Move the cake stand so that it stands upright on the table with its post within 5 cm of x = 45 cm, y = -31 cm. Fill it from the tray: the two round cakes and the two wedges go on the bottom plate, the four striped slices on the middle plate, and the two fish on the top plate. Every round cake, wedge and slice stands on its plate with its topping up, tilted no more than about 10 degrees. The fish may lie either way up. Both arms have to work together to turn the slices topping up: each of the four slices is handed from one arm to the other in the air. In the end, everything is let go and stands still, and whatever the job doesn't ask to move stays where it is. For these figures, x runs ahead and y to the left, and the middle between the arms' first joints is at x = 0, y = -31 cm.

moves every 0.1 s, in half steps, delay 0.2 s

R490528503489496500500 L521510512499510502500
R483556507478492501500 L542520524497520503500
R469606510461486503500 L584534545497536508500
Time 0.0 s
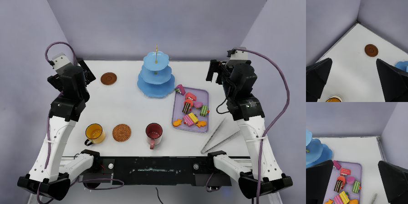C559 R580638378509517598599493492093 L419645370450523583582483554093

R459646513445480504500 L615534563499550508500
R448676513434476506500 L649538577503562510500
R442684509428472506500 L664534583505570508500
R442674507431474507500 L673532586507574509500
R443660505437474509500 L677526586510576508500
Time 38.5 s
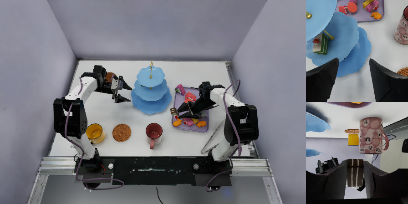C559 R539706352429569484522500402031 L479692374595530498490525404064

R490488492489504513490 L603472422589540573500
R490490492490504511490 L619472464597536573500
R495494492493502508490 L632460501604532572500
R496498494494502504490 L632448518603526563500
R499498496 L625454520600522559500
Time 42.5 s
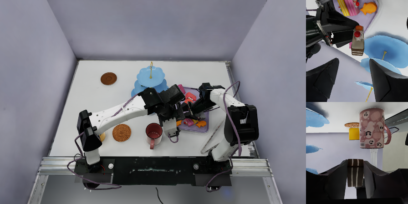C559 R538704352424563483519497402031 L531683349544588518412546487064

L515560495491506507500
L513562494490506509500
L509558493490504509500
L507556492490504509500
L505554491490504509500
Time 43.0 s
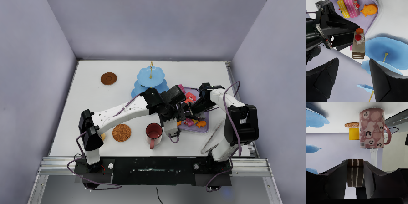C559 R538704352424563483519497402031 L533685349544588518412546488064

L505554491490504509500
L505554491490504509500
L503550492492504510500
L502534494495504507500
L501510496
L501496496
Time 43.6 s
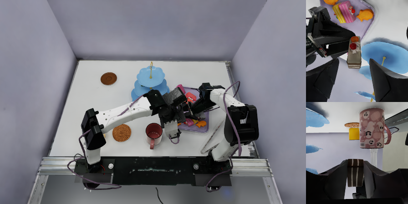C559 R538704352424563483519497402031 L533691348541590514410542487064

L501492498
L499494497
L499494497
L499494497
L499494497
L499494497
L498494499
L498494499
L498494499
L498494499
L498494499
L498494499
L498496499
hold
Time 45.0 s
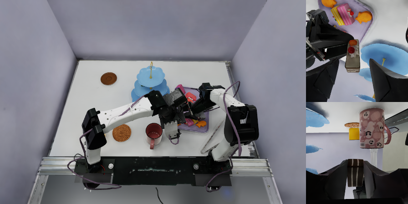C559 R538704352424563483519497402031 L533692348541590513410542488064

hold
hold
hold
L497502501500498500460
L497502501500498500460
L499500502500498500460
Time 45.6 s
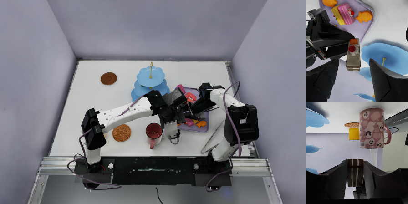C559 R538704352424563483519497402030 L533692348541590513410542488059

L497500501500498500474
L498500499500500500475
L498500499500500500476
L500500500499500502477
L500500500499500502477
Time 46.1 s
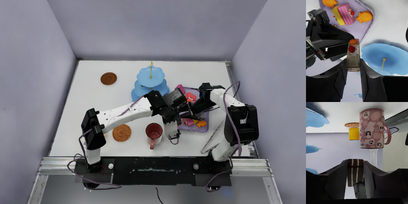C559 R538704352425563483519497402030 L533692348541590513410543488024

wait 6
R509488505502498501516
R518478509504496499516
R538474514505494498515 L499502502500498500490
R552474515505492493500 L501504503498494499490
R562484518517478495535 L504498508500476500490
R563492521529464498535 L503492510501458503490
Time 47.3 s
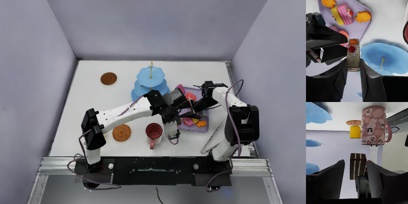C559 R541700354424563486519501402045 L533691348540591513410541488024

R562508533551442501525 L498492516499426504490
R563516542571426502500 L494500517497402503490
R566524552586412503500 L480510520498378499490
R569530557592406504500 L468514523501362496490
R574536559595402502500 L462514522509354488490
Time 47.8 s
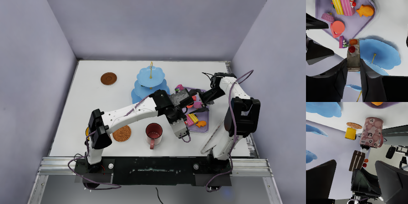C559 R552698363427567488540529413080 L534688349534591524417541461024

R578542560596400501500 L460508522515350482490
R583548560596396501500 L459508519523352472490
R584554560596394499500 L459504519532354465490
R584560560594392498500 L459504519541358457490
R583566558594392498500 L465500519549362452490
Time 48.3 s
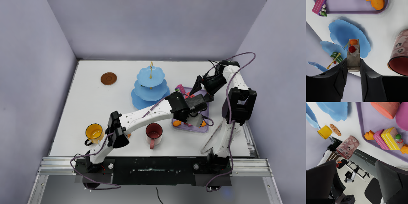C559 R566702378432573493572565476080 L532690353512588547474548416024

R571576551588400498500 L470500523559370443490
R559586543580408497500 L473498527567376437490
R535580526561432497500 L469504531574386435490
R519576518544450497500 L471508538582394432490
R505562508524470498500 L483494547587404419490
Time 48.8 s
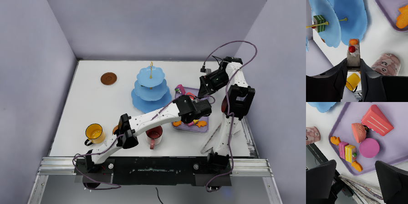C559 R578711388435576496564557551080 L527690356490572569550563441024

R503538510518482498500 L490476552591414407490
R502522511511490498500 L497466554594430404490
R502516507507494498500 L499460555596440405490
R501510504505496498500 L500462558591454412490
R499510502 L504466559588464417490
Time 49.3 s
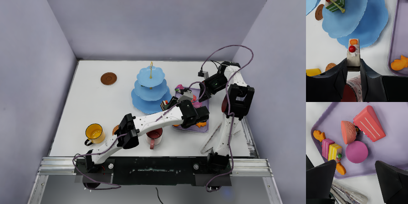C559 R580719389436577496555550567080 L524693361473546584589545504024

R499508502 L502476547570476436490
R499506502 L502478537554484451490
R499504502 L500470530540490466490
L496464524530492477490
L491460518523494485490
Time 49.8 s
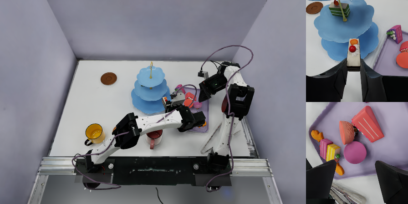C559 R580720389436577497555549568080 L525696367470526592595506530024

L488462517519496490490
L486462514517496493490
L486462514517496495490
L487466512514496497490
L488476509510498502490
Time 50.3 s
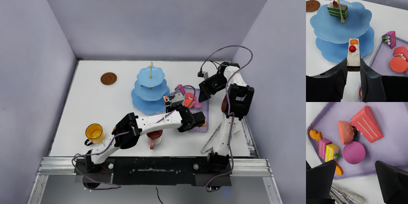C559 R580720389437577497555548569080 L526695368470523593595497532024

L492488504
L496496501
L497504497
L499510497
L499510497
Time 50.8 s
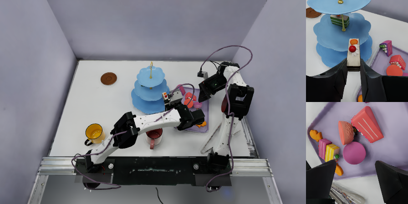C559 R580720389437577496555548569080 L524690369469517593594493533024

L501508498
L501508498
L501506498
L501506498
L501506498
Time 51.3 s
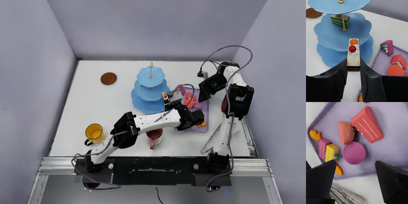C559 R580720389437577496555548569080 L524690369469517593594494533024

L503504499
L503504499
L503504499
L503504499
L503504499
L503504499
L503504499
R498500499502500501500 L501504504
R498500499504500499500 L498504510499498497490
R494506498506502500500 L494504521498496499490
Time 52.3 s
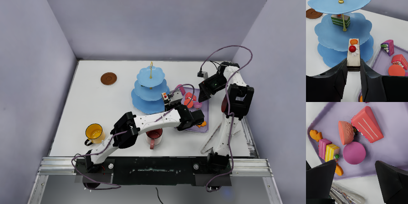C559 R580720389437577496555548569080 L524690369469517593594495533024

R490508498508502501500 L488506534501494498490
R484520498506502500500 L481508546501490498490
R479532499 L479512552501488498490
R479540499 L480510555501488498490
R482542498501502503500 L483514553503490499490
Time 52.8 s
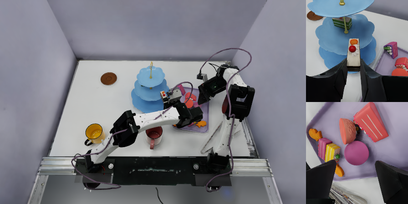C559 R579723386437578497555547569080 L521691373466517592594498535024

R488532504 L487516555503490497490
R492520505 L487520555503490497490
R493510508 L485522554501490498490
R493506508 L482526555500490500490
R493506508 L483530553500492500490
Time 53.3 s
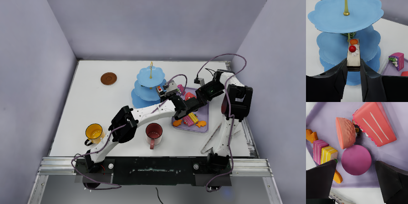C559 R576729384437578496554548569080 L516691382459517590591497542024

R493506508 L486532550500492500490
R493506508 L491536543500494500490
R494506504 L495530538
R495506502 L500538530
R497506501 L500546523501498498490
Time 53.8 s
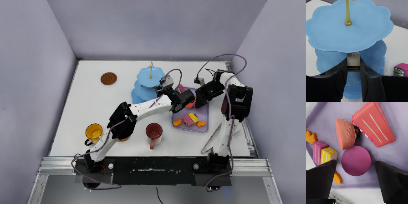C559 R576729384437577497555548569080 L512693390454516587588498547024

R498506499 L503538522
R501506498 L503536520503498492490
R501506498 L500544519
R501506498 L500546517499498497490
R501504498 L501542515
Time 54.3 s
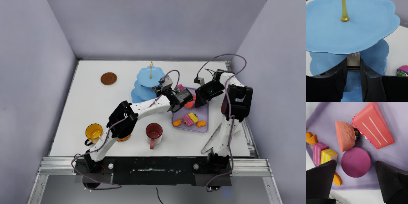C559 R575729385436577498555548569079 L511697393453516587588499547024

R501504498 L501538515
R501504498 L500522511499498496490
R501504498 L499508508503498491490
R501504498 L500506506503498491490
R501504498 L500508506503498492490
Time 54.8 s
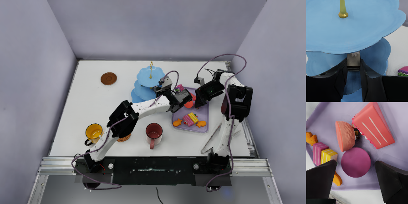C559 R575729385436577498555548569079 L511700394453516587588498548024

R500504500 L500508506503498492490
R500504500 L500508506503498492490
R500504500 L500508506503498492490
R500504500 L500508506502498494490
R500504500 L500508506
L500506506
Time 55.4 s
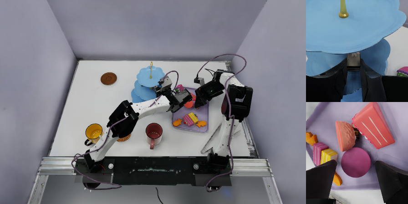C559 R575729385436577498555548569079 L511700394453516587588497548024

L501506504
L503506503
L503506503
L504506501
L504506501
hold
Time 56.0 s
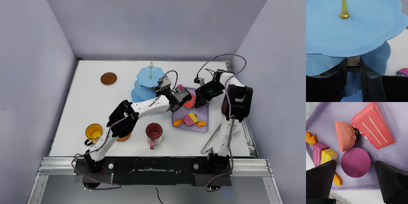C559 R575729385436577498555548569079 L511700395452516586587495549024

hold
L502496501
L502494501
L502494501
L500494500
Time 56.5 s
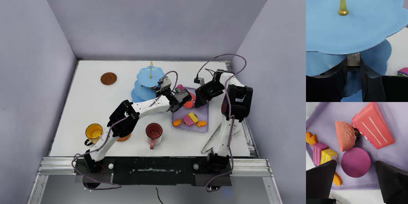C559 R575729385436577498555548569079 L511701395452516586587496549024

L500496500
L500496500
L500496500
L500496500
L500496500
hold
R500504500498500499460 L500496500501500498514
R500504500498500499460 L500496500500500500514
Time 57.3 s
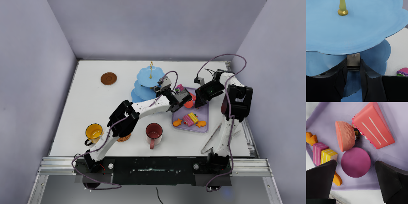C559 R575729385436577498555548569079 L511701395452516586587495549024

R501502498498500499460 L500496500500500500513
R503498497498500499460
R503498497498500499460
R503498497498500499460
R503498497
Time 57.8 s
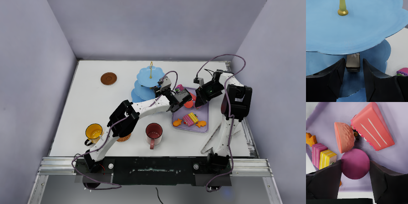C559 R575730385436577498555548569053 L511701395452516586587495549036

R503498497 L499496497
R503498497 L498498495
R505486504501500498490 L505492487498502499500
R507476509 L513484481501504498500
R517464512 L518482475501506496500
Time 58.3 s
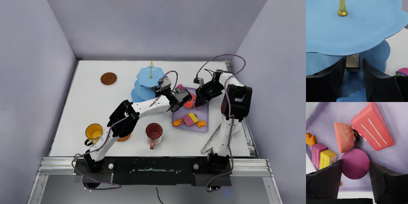C559 R575730385436577498555548569052 L511701395452516586587495549036

R525454518 L520484469501506496500
R532442516 L520484463501506498500
R534436512499502502490 L519480458501506498500
R530444505 L520478456503508499500
R524452498 L517482453502508501500
